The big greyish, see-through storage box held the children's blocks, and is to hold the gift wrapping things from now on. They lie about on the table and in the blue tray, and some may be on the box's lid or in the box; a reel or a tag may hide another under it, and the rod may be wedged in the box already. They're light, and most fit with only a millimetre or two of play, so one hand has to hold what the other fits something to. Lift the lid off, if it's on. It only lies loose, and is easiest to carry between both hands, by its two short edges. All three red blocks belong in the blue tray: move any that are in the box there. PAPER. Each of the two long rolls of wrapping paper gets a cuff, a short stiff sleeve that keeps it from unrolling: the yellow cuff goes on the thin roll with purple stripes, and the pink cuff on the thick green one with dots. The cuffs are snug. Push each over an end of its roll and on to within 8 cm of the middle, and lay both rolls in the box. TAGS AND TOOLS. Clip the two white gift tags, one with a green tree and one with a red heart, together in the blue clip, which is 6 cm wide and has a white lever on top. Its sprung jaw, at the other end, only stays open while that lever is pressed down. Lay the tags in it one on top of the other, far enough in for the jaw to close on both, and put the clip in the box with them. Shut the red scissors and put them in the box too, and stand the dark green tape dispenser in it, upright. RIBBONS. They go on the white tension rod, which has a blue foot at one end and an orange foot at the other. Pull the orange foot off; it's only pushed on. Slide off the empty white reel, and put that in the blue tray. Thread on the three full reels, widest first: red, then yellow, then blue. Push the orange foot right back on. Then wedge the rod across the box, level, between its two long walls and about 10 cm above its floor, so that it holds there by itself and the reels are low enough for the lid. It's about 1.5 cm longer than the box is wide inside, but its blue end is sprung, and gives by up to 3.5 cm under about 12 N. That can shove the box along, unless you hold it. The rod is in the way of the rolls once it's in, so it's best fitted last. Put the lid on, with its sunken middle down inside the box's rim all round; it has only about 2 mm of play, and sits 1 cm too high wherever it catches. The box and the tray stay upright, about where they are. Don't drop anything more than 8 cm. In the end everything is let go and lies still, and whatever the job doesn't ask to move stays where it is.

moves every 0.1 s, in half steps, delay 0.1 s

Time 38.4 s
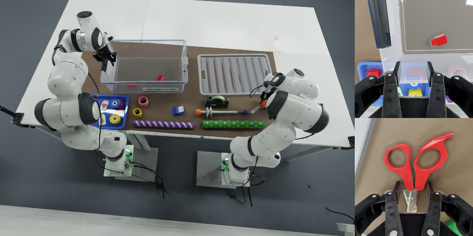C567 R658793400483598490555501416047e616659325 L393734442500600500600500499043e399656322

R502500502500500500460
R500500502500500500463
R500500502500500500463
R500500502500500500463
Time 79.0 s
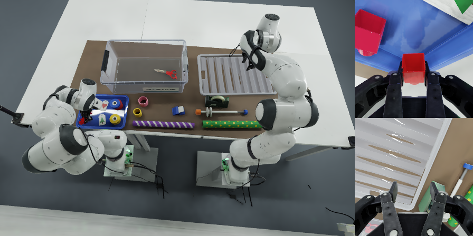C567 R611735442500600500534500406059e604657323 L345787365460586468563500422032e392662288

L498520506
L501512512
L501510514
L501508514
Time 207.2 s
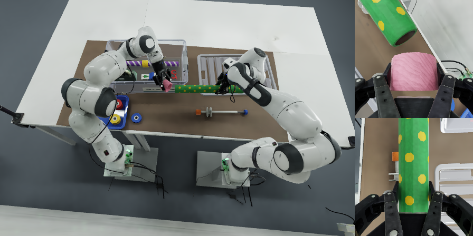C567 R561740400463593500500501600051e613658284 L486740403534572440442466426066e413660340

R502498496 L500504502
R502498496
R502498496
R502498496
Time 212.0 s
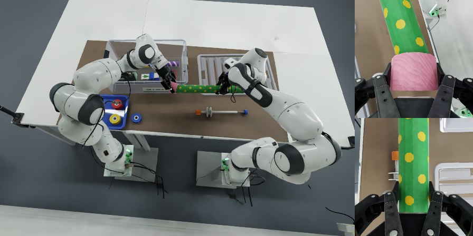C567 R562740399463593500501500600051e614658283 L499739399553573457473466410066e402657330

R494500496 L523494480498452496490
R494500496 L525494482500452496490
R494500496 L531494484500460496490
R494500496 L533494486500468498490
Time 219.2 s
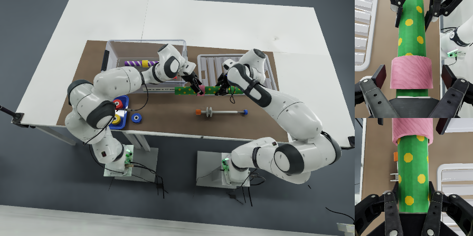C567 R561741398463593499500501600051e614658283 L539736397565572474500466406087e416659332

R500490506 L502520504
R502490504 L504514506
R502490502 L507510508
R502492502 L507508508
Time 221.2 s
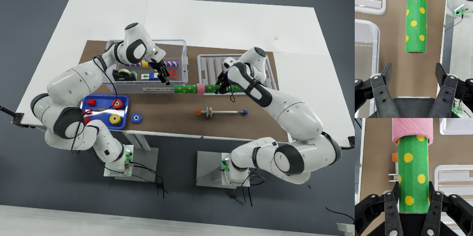C567 R559737400463593501499499600051e612658286 L482720402541589481505477403070e386658316

R317500575486504505490 L308514477516506525492
R298512590484504505490 L310516479518506523495
R294518598484506505490 L310516481518508523492e438534408
R295520602484506507490 L310516481518510523495e444536408
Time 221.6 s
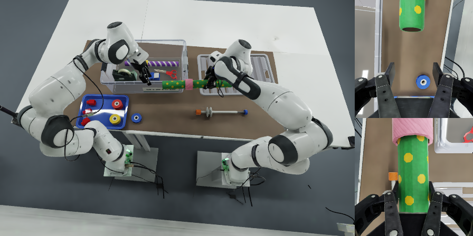C567 R536734408462593497498502600051e606656299 L455721402529594485507482402061e378660307

R294516600484506507490 L310516481518510525492
R294514598485508509490 L312516483518510525495
R294510594485508509490 L314516483518510525492
R292510590485506509490 L316518483518512525500
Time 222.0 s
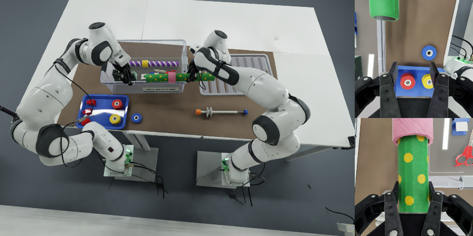C567 R510735420461592494499506600051e594658319 L427722402517598490507489401053e373664297

R292512588482506507490 L322518482518512525492
R291514587482506507490 L328518482518512523500
R297532586482506505490 L359516484515510519494
R303552586484504503490 L385514484513510517500
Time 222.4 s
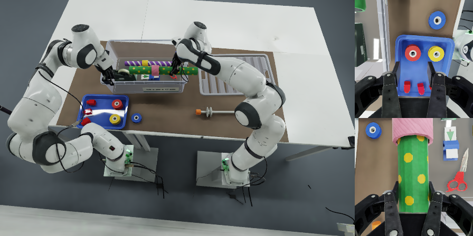C567 R485734431458590489500512599051e581668338 L402723402505600495505495400045e370667290

R346608569486502499490 L429512485511510511500
R385654552488502497490 L463512487509510507500
R426686531488502495490 L483512489506508506500
R451694517490502495490 L487510491506508506500
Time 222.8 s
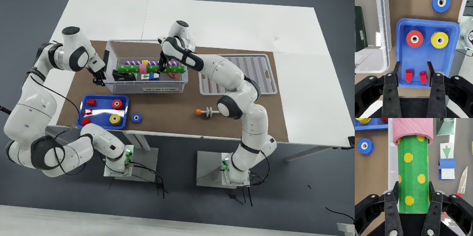C567 R469750439460590483499518598051e569682353 L394724401502600497505497400043e369669286

R463670509494502496490 L487510491506508506500
R466646502496500498490 L487508491506508506500
R470616496 L493506492506506504500
R472596494 L498504494506504502500
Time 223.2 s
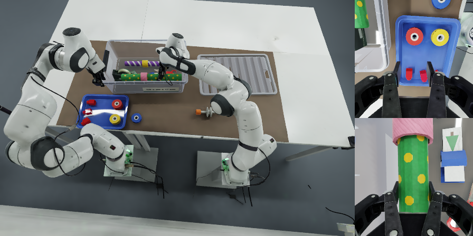C567 R467772441462590480501521598051e565691359 L393725400500600497503497400043e369670285

R473582492 L502502498506504500500
R475576492 L504500502
R477574490 L504500504
R477576488 L502500506
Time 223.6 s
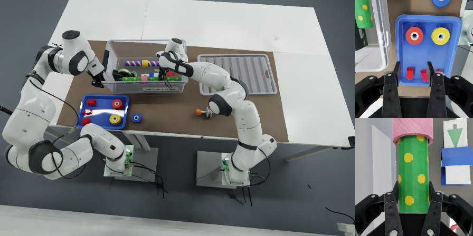C567 R467780441462590480500521598051e564694360 L393725399500600500501500400043e367672283

R479562487 L502500506
R479548487 L500500506
R479536487 L500500504
R479530487 L498500504
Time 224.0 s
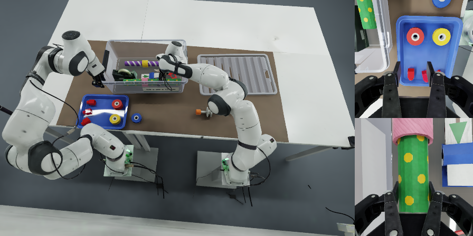C567 R467784441462591481500521598051e563696361 L393725399500600501501501400043e367672283

R479528487 L498500504
R479528487 L498500504
R481526489 L498500504
R487522493 L498500504
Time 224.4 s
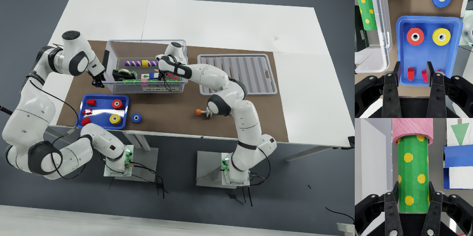C567 R465786440461590480500521598051e563696361 L393725399500600501501501400043e367672283

R494512498 L498500504
L498500504
R500496502 L498500504
R500494502 L498498504
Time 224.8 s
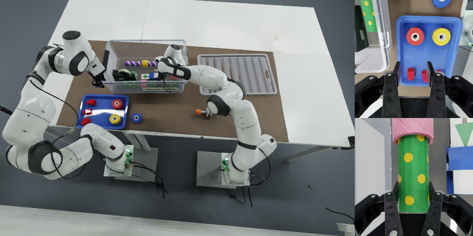C567 R464789440461590480500521598051e562697362 L393725400500600500501500400043e367672283

R500494502 L498498502
R500494502
R500496500
R500496500
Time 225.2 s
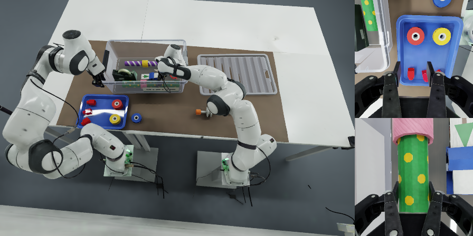C567 R464788440461590480500521598051e562697362 L393725400500600500501500400043e367671284

hold
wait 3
R502500498500500500518 L500502498
R502500498500500500518 L500504496
R502500498500500500518 L500504496
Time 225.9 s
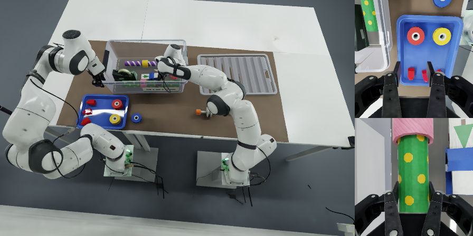C567 R464788440461590481500521598055e562697362 L393725400500600500501500400043e367671284

R502500498500500500513 L502504496
R504502498 L502504496
R504506498 L502504496
R504506498 L502504496
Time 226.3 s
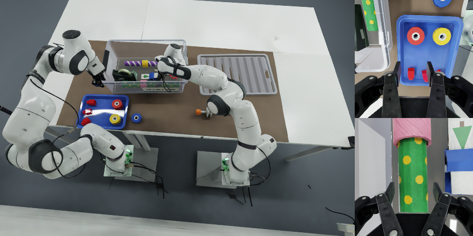C567 R464787440461590481500521598068e562697361 L393725400500600500501500400043e367671284

R504506498 L502504496
R504506498 L502504496
R504506498 L502504496
R502504498 L502504496
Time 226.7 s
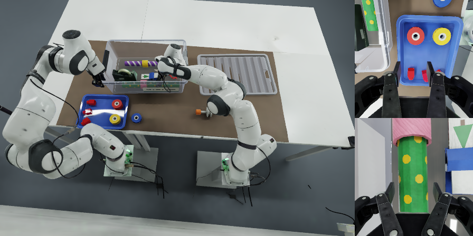C567 R464788440461590481500521598068e562697361 L393725400500600500501500400043e367671284

hold
hold
hold
hold
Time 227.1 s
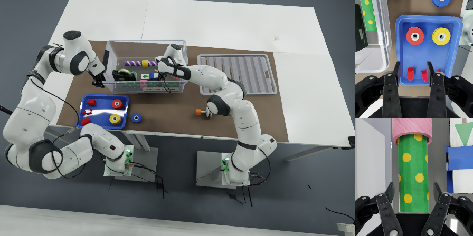C567 R464788440461590481500521598068e563696361 L393726400500600499501499400043e367671284

hold
R511468507
R523438514
R528390526504502502500
R530354534506502504500
R525328538508504505500
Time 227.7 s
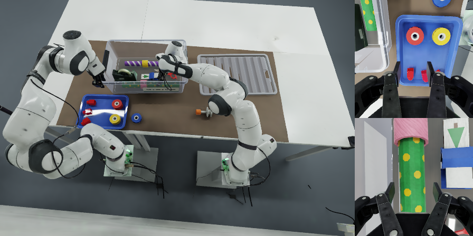C567 R467777443460590483500518598068e565693360 L393726400500600499501499400043e367671284

R519320543510506505500
R536330530510508501495
R555344516510508497495
R597386483505506492493
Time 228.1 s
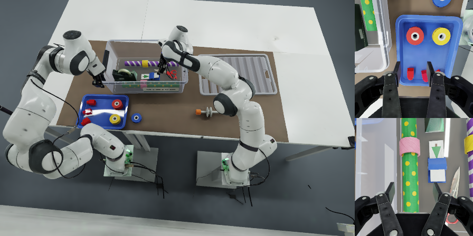C567 R470750448456589490500511599064e570684355 L393725400500600500501500400043e368671284

R631422455501504486500
R659464425495500480500
R674492406493496478500
R677504396493494478500
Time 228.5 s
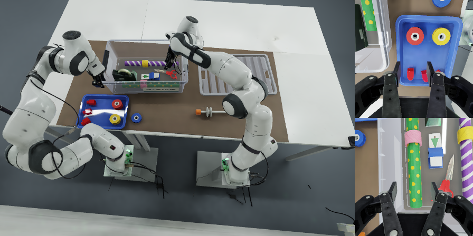C567 R488739442460591489501512599061e579673346 L393725400500600500501500400043e367672283

R677510392493494478500
R677510390493494478495
R675508390493492478495
R673506392493492478494
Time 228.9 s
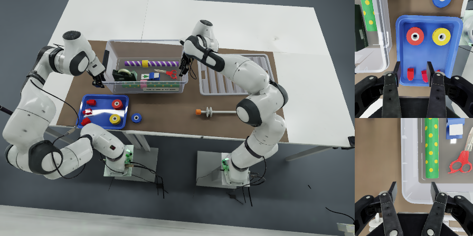C567 R512740427469594483499517598056e589662332 L393726400500600500501500400043e367672283

R671504394495492478500
R669506398495494478500
R669510398495494478500
R666526402495494480500
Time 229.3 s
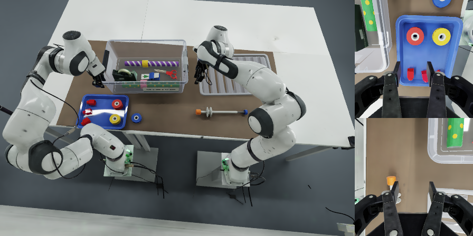C567 R536740413478595478497522597055e597657318 L393726400500600500501500400043e367672283

R664542407497492480500
R657568415499492482495
R649586420499494482495
R636606431501494484493
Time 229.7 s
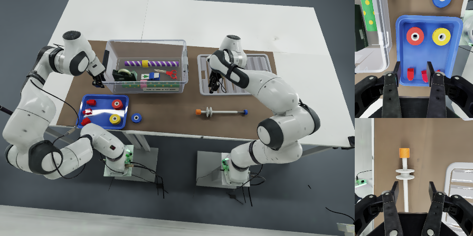C567 R559749400486595473496526596050e602655306 L393726400500600500501500400043e367672283

R626618439503496486500
R615624446503496486500
R609622450505496486500
R580604462505496490500
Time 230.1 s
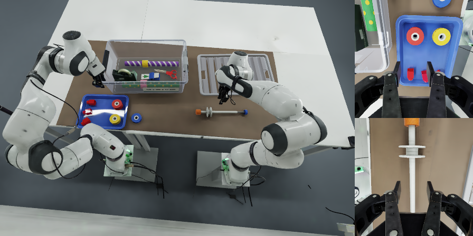C567 R576768390491596472496528596048e604655301 L393726400500600500501500400043e367672283

R554586472505496492500
R531548488506496494500
R520518501506498494500
R515500511506498494500
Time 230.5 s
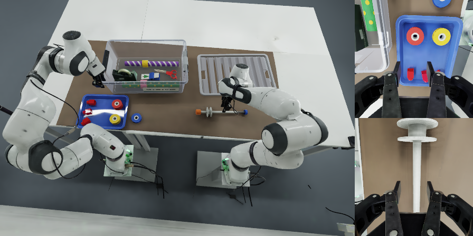C567 R581780385492596472495528596048e605655301 L393726400500600500501500400043e367672283

R513492515506498494500
R513490515506498494500
R513490515504498494500
R511490513504498496500
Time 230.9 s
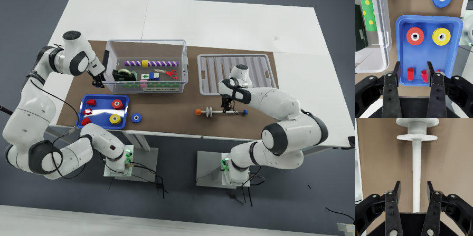C567 R581780385494596473495527596048e605655301 L393726400500600500501500400043e367672283

R507492510
R503494508
R500496504
hold
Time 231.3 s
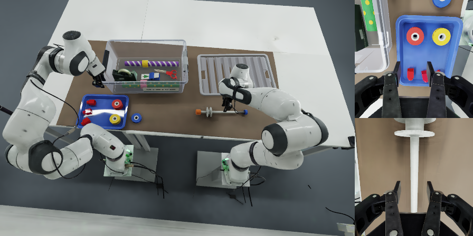C567 R582779387495597475495525597048e605655300 L393726400500600500501500400043e367672283

hold
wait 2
R500516494
R497532490
R497548484
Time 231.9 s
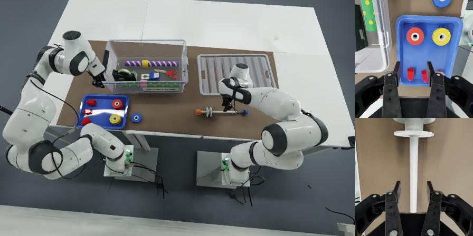C567 R582779387495597475494525597048e604655300 L393726400500600500501500400043e367672283

R497562482
R495568482498502502500
R493566484
R491550491
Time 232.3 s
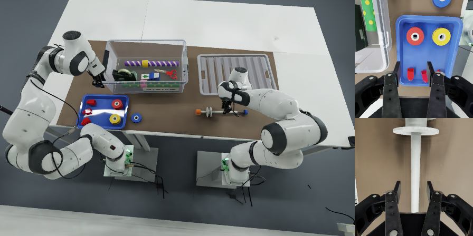C567 R583786384496597475495525597048e604655302 L393726400500600500501500400043e367672283

R490534495
R488522499
R488516499
R488514499
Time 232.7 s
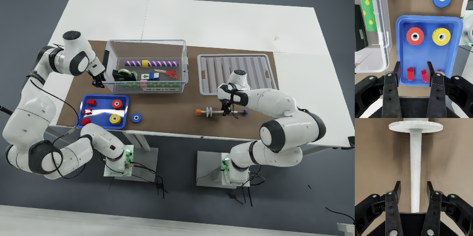C567 R583788384496597474495525597048e604655304 L393726400500600500501500400043e367672283

R488514499
R490512499
R492508499
R494502498498498502460
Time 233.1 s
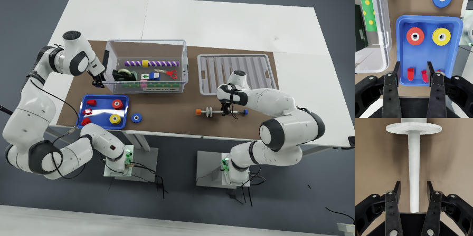C567 R582790384494596474496526597048e603655305 L393726400500600500501500400043e367672283

R496498500498498500460
R498496500500500500460
R500496502500500500472
R500496502500500500484
